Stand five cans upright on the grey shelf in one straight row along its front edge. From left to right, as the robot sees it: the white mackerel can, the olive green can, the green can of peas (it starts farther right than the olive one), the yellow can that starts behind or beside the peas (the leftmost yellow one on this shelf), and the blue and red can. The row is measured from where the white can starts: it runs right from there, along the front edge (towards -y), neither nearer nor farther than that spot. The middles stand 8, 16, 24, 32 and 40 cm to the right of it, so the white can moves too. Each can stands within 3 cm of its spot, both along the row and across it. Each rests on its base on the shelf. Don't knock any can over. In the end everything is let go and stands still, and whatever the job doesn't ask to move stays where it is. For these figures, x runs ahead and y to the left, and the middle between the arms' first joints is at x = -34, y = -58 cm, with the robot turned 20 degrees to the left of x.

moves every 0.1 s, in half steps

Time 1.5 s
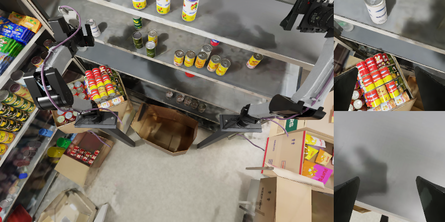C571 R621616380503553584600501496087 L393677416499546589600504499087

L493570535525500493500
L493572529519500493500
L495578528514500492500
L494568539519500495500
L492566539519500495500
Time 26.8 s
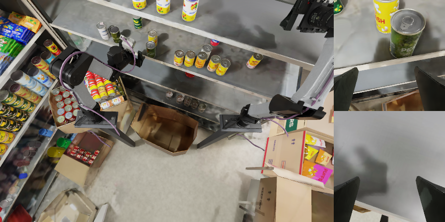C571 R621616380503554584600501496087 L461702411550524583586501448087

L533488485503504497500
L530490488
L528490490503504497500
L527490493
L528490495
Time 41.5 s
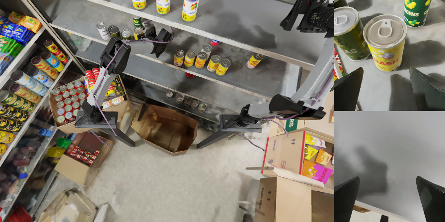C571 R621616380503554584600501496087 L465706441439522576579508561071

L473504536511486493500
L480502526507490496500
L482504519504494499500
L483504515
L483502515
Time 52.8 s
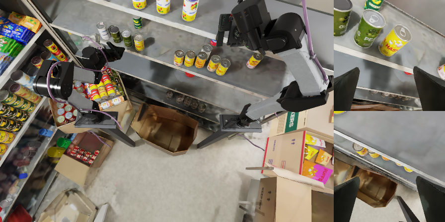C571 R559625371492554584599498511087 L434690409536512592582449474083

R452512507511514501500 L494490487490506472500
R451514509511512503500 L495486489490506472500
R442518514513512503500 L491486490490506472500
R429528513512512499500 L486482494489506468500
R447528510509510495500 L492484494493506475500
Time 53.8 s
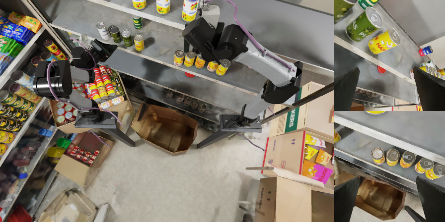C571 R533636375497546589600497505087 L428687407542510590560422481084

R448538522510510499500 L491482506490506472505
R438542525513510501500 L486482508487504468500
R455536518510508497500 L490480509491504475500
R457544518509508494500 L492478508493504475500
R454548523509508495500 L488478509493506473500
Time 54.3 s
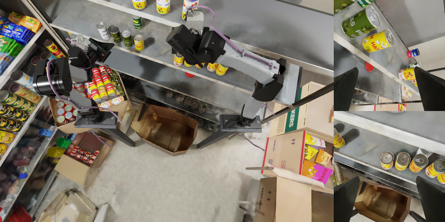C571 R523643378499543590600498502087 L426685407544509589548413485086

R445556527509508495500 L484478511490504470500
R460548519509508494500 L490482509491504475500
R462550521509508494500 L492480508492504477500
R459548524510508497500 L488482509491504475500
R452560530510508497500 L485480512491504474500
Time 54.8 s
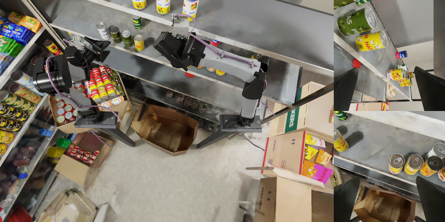C571 R512654384502539592600498499087 L423683408546507588532406491086

R465552522507506494500 L491484511492504479500
R469552525507508494500 L496486507494504487500
R469552531509508495500 L498486507498502494500
R462560537510508497500 L496488509
R474548528509508494500 L496488509
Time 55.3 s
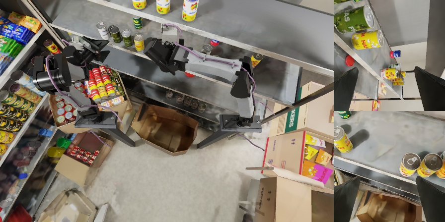C571 R503665388503537593600499497087 L422683408548507588526404493086

R480550532508508492500 L496488509
R476548540510508497500 L496492507
R471556547510510497500 L497494503
R483544538507508494500 L499498502
R484546540509508494500
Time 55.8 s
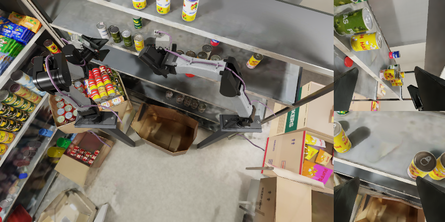C571 R496679394506535594600498495087 L422682409548507588525404493086

R479544545510508497500
R477554552509508495500
R488548541506508492500
R489548544506506492500
R483542552509506495500
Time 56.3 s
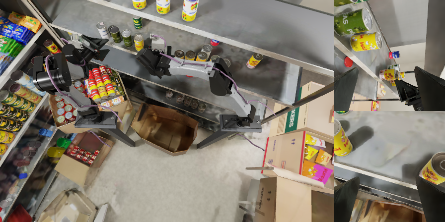C571 R491689402507532595600499493087 L422682409548507588525404493086

R481548561509506495500
R493546550506506492500
R496542555506506490500
R490532563509504494500
R487528568509502495500
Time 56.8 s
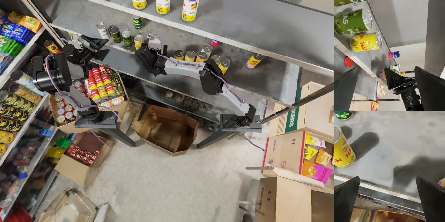C571 R487697412508528596600500491087 L422682409548507588525404493086

R495532559506502492500
R499524550504500491500
R495512543504498493500
R493502537505498495500
R496502532503498495500
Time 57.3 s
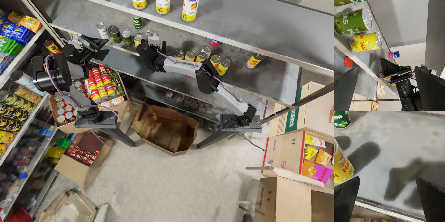C571 R486699422510523597600499490087 L422682409548507588525404493086

R499508527500498494500
R499510525
R497512526501498496500
R498512523
R500514523501498496500
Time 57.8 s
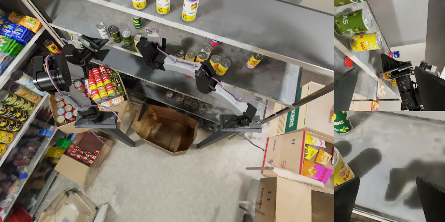C571 R485699426509522597600498491087 L422682409548507588525404493086

R500514516
R501512512
R498510509
R498510507
R500512506
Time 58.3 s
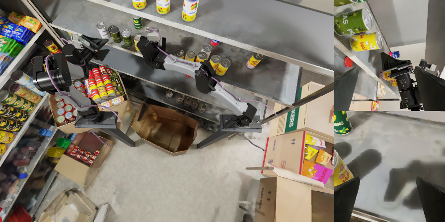C571 R485699427509521597600497492087 L422682409548507588525404493086

R500514506
R500512506
R501508504
hold
hold
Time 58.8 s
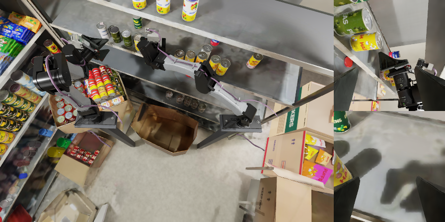C571 R485701428509522597600496492087 L422682409548507588526404493086

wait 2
R513500525498498501500
R527502553496494501500
R530502556494494502500
R538508564491492498500
R534508563491488498500
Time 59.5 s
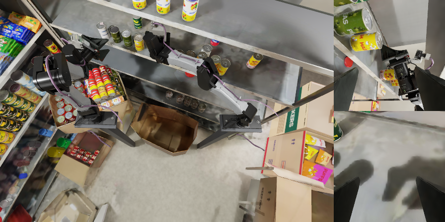C571 R492701439507524597600498493087 L422682409548507588526404493086

R529508561491484498500
R532506564491484498500
R536506565492482500500
R534504565492482500500
R538506562494480500500
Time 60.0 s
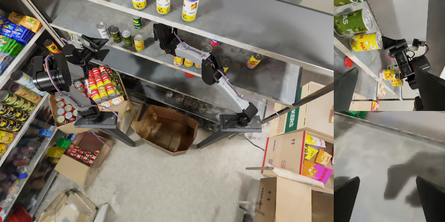C571 R502703454501529596600498500087 L422682409548507588526404493086

R539506560494480500500
R538510556493478498500
R543514552491478496500
R545512552493478498500
R545508550493478498500
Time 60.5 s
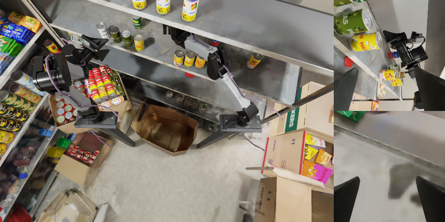C571 R514704467492532594600498509087 L422682409548507588526404493086

R548508547493478498500
R549506545496478499500
R549506543496478499500
R552504540496478499500
R554506537496478499500
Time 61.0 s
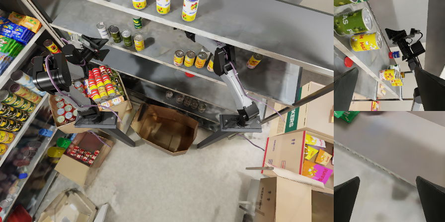C571 R529704478484535592598498518087 L422682409548507588526404493086

R553504535498478499500
R555502533498478501500
R556500530498478501500
R557500528500480500500
R559498527500480500500
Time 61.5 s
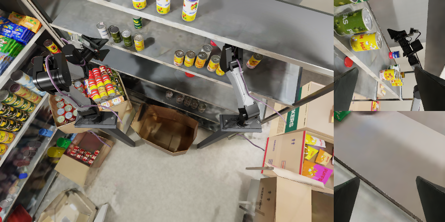C571 R543705485477536590597499525087 L422682409548507588526404493086

R560498523500480500500
R560496521501480502500
R563498518501480502500
R562498516502478501500
R562496514502478501500
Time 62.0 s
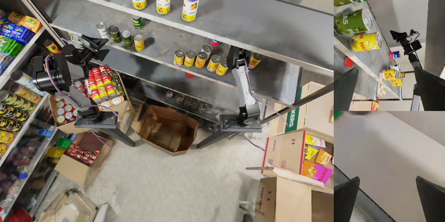C571 R560704491470536588595499532087 L422682409548507588526404493086

R563496510502478501500
R564496505502478501500
R561498504502478501500
R564496497503476503500
R564494493505474503500
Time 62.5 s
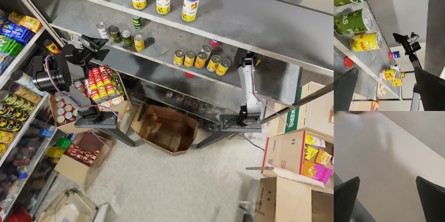C571 R580703494461533586591500542087 L422682409548507588526404493086

R561496490503472503500
R561500479503468503500
R559500472503462503500
R538500471503466503500
R533504460501460504500
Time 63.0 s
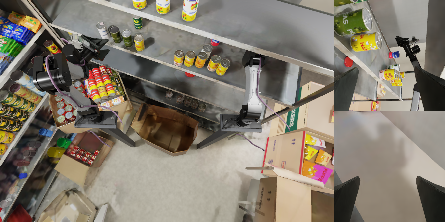C571 R598702492448529581584500554087 L422682409548507588526404493086

R531506448501454504500
R525512433501446504500
R525512425505442503500
R517514417505442503500
R506512415509442504500
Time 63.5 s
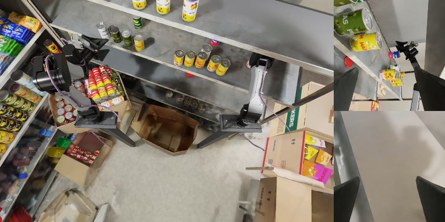C571 R607706479428531562566506575087 L422682409548507588526404493086

R493508419514446505500
R486504427518450505500
R481504431516458506500
R483502436518462505500
R481504439516468506500
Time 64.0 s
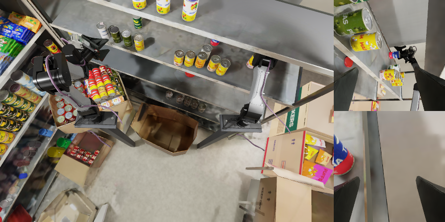C571 R607710465415529543547509588087 L422682409548507588526404493086

R483498445520470505500
R474496451520474505500
R471492462522476506500
R468494465516480506500
R473492478514484506500
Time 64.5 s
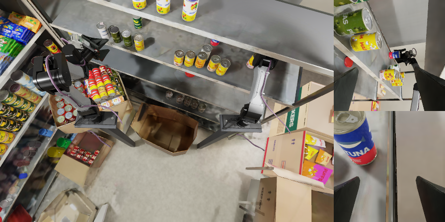C571 R604711455409527532534506594087 L422682409548507588526404493086

R474492486512488505500
R470492489510488506500
R465494485504490507500
R461494488504490507500
R460496484500490508500
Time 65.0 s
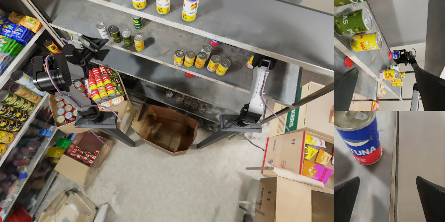C571 R602713453408526528529501596087 L422682409548507588526404493086

R462484483502490508500
R464482483502490508500
R469482486500492508500
R475482490500494508500
R478482494502494506500
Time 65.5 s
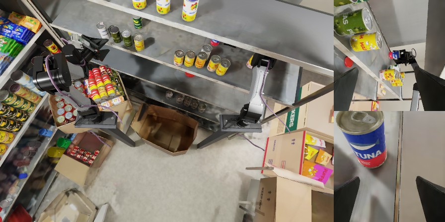C571 R600713451407525526527501596087 L422682409548507588526404493086

R479482493500496506500
R481482497502496506500
R480488495500496506500
R481488493498496507500
R486490494497498505500
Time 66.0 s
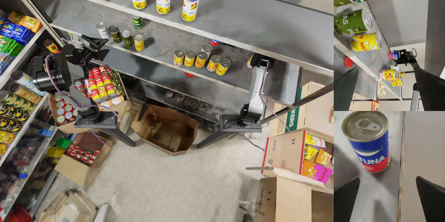C571 R597711451406523524525501597087 L422682409548507588526404493086

R496492499
R499494498
R502488499
R502490499
R502488501
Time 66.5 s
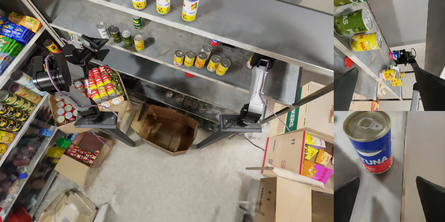C571 R597712450405522523525503597087 L422682409548507588526404493086

R503486503
R503486503
R503488503
R502492501
R502496501
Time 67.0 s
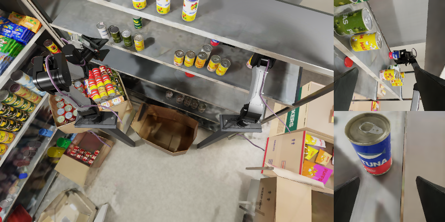C571 R597711450405522524525503597087 L422682409548507588526404493086

hold
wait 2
R472502497502494499500
R445502494502488499500
R447502494500488500500
R437502490500486500500
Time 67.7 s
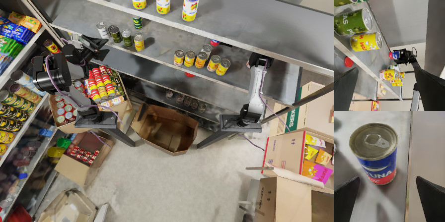C571 R591710450405522519520502598087 L422682409548507588526404493086

R444504492502488499500
R448512491502488499500
R462512492500492500500
R467512492500492500500
R471512491500494500500
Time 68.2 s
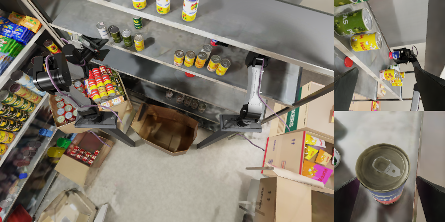C571 R583709449404522514515501599087 L422682409548507588526404493086

R473512493500494500500
R477510492
R484506494
R490508494
R495508495
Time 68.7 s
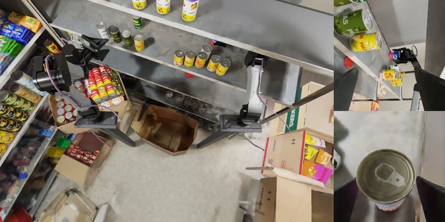C571 R580710448403522513513501599087 L422682409548507588526404493086

R495508495
R495506495
R495506495498498501460
R495506497500498500460
R496506501502498499460
R497506503502498499460
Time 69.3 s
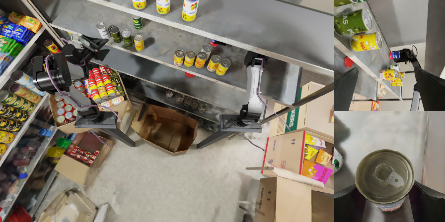C571 R580709448403523512512502599058 L422682409548507588526404493086

R497506503502500501460
R499510502501500502460
R500504494495500504490
R500492494492500502490
R501482502
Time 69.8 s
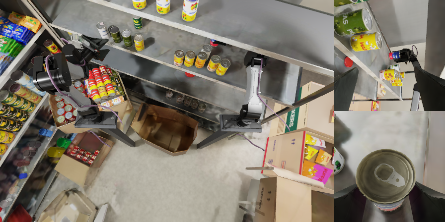C571 R579709447403523511512503599057 L422682409548507588526404493086

R502476506
R502484506
R502494506
R501502504
R501504504
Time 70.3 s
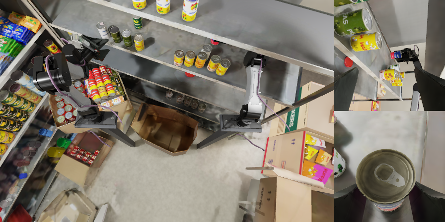C571 R579706448403523511512502599057 L422682409548507588526404493086

R501504504
R501502504
hold
hold
hold
